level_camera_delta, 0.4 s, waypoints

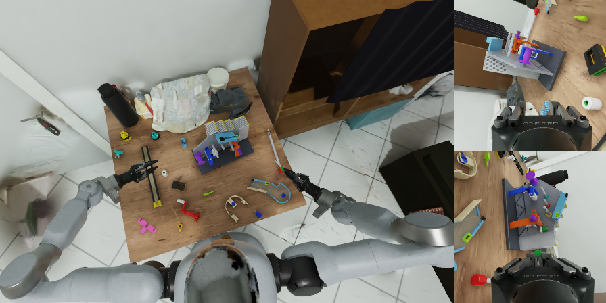R 250 1091 323, -70 26 67, -3 -94 34, 11. L -347 1111 360, 74 39 55, -17 89 -42, 41. Camera 1264, -1 93 36, 100 1 0

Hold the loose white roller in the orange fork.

R500500500500500500489 L484530501451486493501
